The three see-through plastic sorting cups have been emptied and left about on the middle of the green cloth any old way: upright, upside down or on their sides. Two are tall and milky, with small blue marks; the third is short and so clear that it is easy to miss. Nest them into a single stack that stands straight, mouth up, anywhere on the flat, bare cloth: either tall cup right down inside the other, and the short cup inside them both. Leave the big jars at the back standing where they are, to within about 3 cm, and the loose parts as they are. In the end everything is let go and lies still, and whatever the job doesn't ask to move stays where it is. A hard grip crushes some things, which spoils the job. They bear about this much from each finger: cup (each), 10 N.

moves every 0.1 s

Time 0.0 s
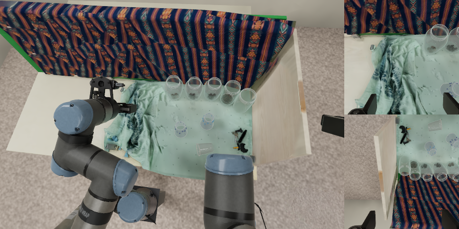C570 R577594279506588547401502510087 L439669324505588547599500489088

R497504503497499499500
R493507506493499498500
R490511509490498497500
R489512511489498496500
R489512512489498496500
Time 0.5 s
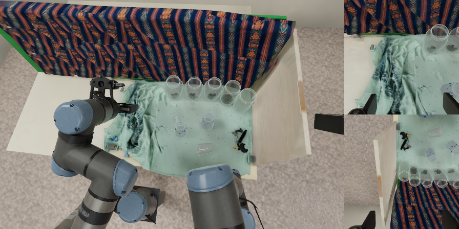C570 R575596280507591541400504509087 L439669324505588547599500489088

R489512512490498496500
R490511511491498497500
R491510510491498497500
R492509509492498497500
R493508508492498497500
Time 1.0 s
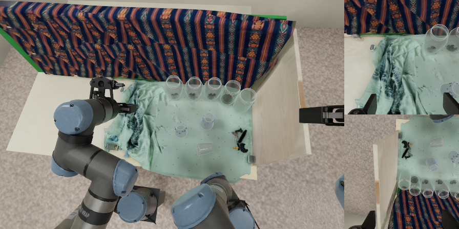C570 R572599283509594532400508506087 L439669324505588547599500489088

R495507507494498498500
R495506506494499498500
R496506505495499499500
R496506505495499499500
R496505505495499499500
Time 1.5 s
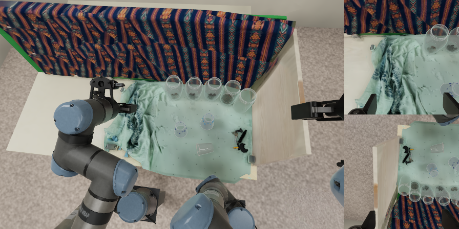C570 R570601285510596526401510504087 L439669324505588547599500489088

R496505504496499499500
R497504504496499499500
R497503503497499498500
R498503503497499499500
R498503503497499499500
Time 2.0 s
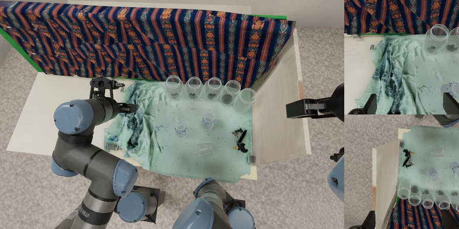C570 R569602286511597523401511503087 L439669324505588547599500489088

R498503503
R498503503498500499500
R498502503498500499500
R498502503498500499500
R498503503497499499500
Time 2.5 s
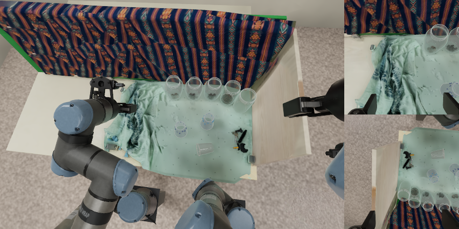C570 R569603287512597520401512502087 L439669324505588547599500489088

R498503503
R498502502
R498502502498499499500
R498502502
R499501502
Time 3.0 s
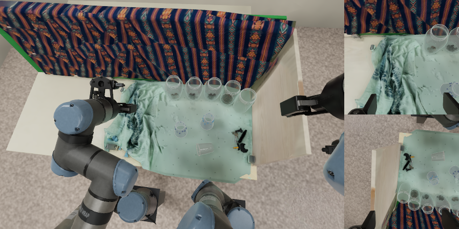C570 R568604287512598518401512501087 L439669324505588547599500489088

R499501501
hold
hold
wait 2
R501505506498500501500
R503517523495499504500
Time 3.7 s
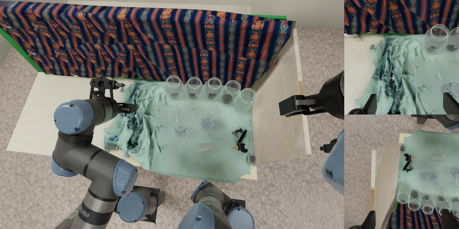C570 R568604288512598517401513501087 L439669324505588547599500489088

R502538548489497508500
R496565577483495512500
R482597603475493514500
R481584587479494511500
R460610598473492511500
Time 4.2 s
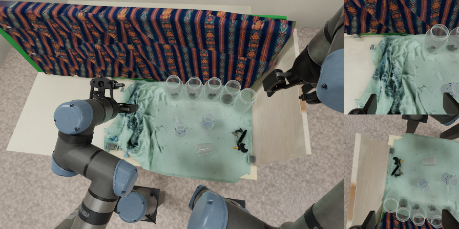C570 R566623310501600500400501495087 L439669324505588547599500489088

R464585571480494507500
R440614579473492507500
R450589558479494504500
R423622563472492503500
R437596545478493501500
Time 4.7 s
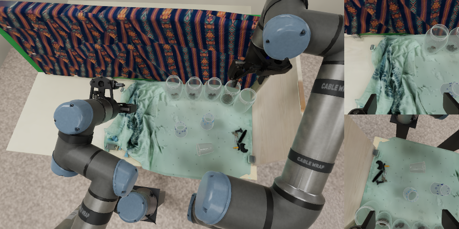C570 R551653332495597476401492488087 L439669324505588547599500489088

R409629543472491498500
R427601528478493498500
R403630520472491494500
R424600510479493495500
R405623498475490491500
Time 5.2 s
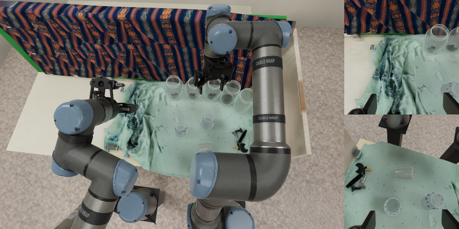C570 R529684341500588453402490483087 L439669324505588547599500489088

R428594494481492493500
R415611481478490489500
R437583482484493492500
R431592472482492489500
R435588467484492489500
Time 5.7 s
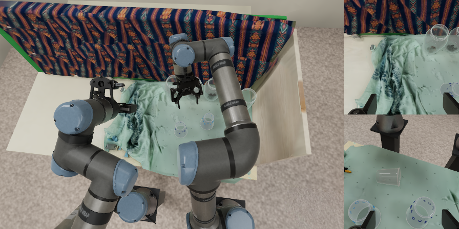C570 R506714338512576437403495476087 L439669324505588547599500489088

R445576468486493490500
R461555475490494493500
R477534484494496495500
R488518491497498497500
R495509496
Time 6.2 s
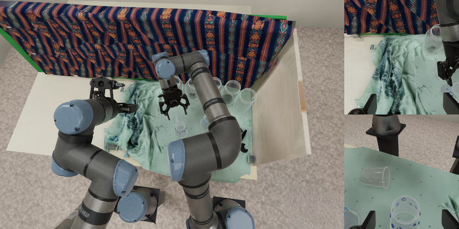C570 R492732330522567429405500470087 L439669324505588547599500489088

R498504498
R499502499
hold
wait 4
R503507496
R509522484
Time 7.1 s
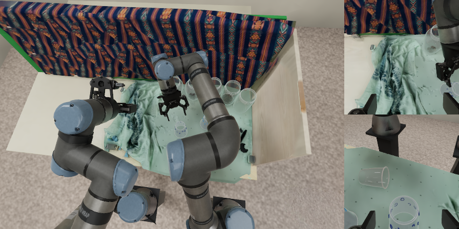C570 R492734329523567429405500470087 L439669324505588547599500489088

R514537472
R516540468
R513531474
R509521482
R505511490
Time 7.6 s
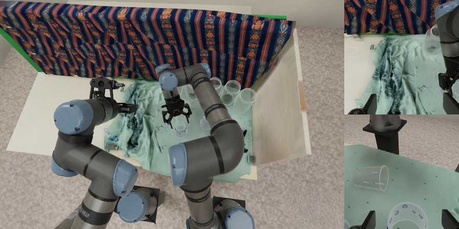C570 R495744322523567429405500470087 L439669324505588547599500489088

R503505495
R502501498
hold
hold
hold
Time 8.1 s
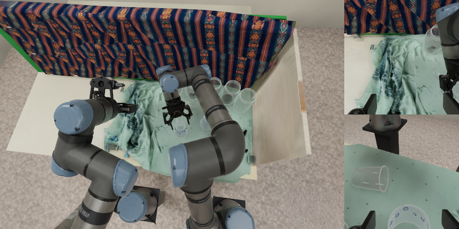C570 R496745321523567429405500470087 L439669324505588547599500489088

hold
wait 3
R499500500499500500467
R499500500499500500467
R499500500500500500467
hold
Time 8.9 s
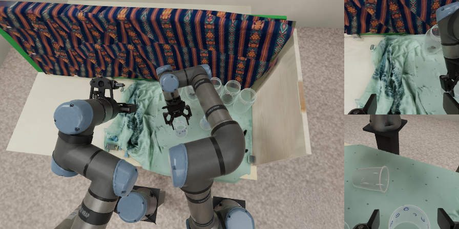C570 R496744321523567429405500470078 L439669324505588547599500489088

R500501500500500500476
R500501500500500500493
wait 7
R500501500
R500502500
R500502500
R500503500
R500504500
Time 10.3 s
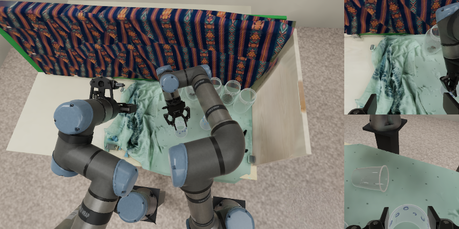C570 R496745321523567429405500470055 L439669324505588547599500489088

R500503500
R500504500
R500504500
R500504500
R500504500
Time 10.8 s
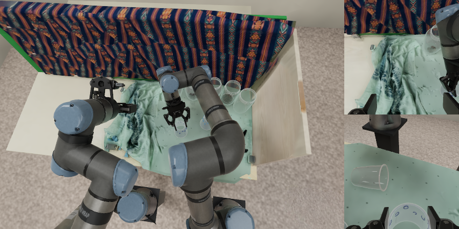C570 R496746321523567429405500470055 L439669324505588547599500489088

R500504500
R500503500
R500503500
R500504500
R500503500
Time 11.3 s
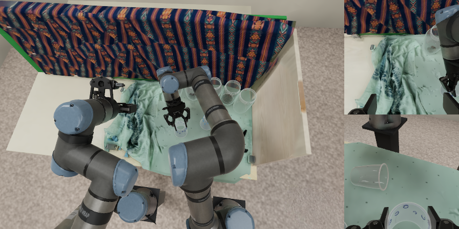C570 R496747321523567429405500470055 L439669324505588547599500489088

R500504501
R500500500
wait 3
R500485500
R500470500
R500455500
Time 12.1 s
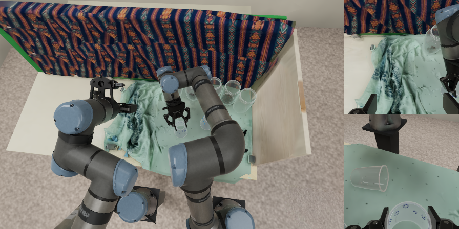C570 R496745321523566429405500470055 L439669324505588547599500489088

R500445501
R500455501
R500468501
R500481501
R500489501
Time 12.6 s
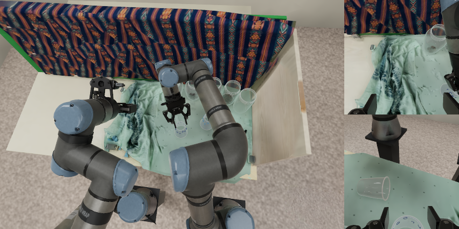C570 R496733321523566429405500470055 L439669324505588547599500489088

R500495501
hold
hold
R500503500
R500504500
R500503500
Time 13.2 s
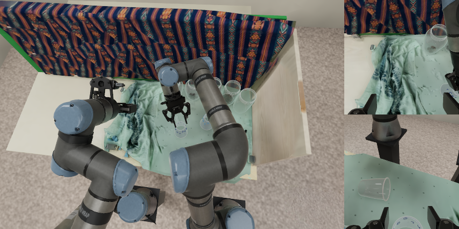C570 R496731321523567429405500470055 L439669324505588547599500489088

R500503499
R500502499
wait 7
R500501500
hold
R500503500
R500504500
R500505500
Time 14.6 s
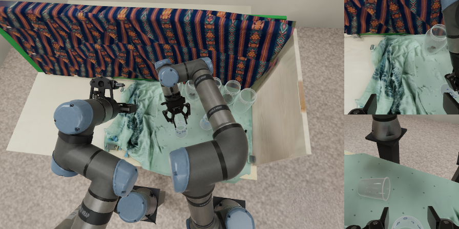C570 R496732321523567429405500470055 L439669324505588547599500489088

R500505500
R500505500
R500504500
R500504500
R500504500
